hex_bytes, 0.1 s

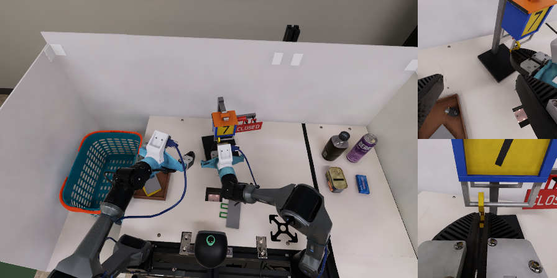R 49 822 539, -17 27 95, 98 1 18, 6. L -106 720 453, 40 56 73, 90 -7 -44, 96. Camera 952, 1 82 57, 100 -1 0

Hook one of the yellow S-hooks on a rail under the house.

800800800800800800FFF800800800800800800000
